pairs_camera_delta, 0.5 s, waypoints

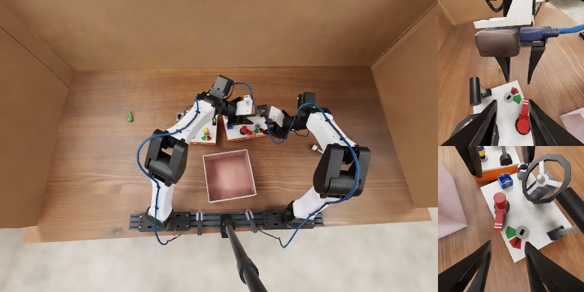R 203 -79 861, -65 5 75, 31 -89 33, 44. L 129 -113 813, 84 22 50, -13 97 -21, 39. Camera 899, 0 -31 -95

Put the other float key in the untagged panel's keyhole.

R: position x=+92 y=-20 z=+46 rotation rx=-5.4 ry=+19.1 rz=-0.9 grip=-1 | L: position x=-15 y=+27 z=+51 rotation rx=-5.0 ry=-7.9 rz=+0.6 grip=+1
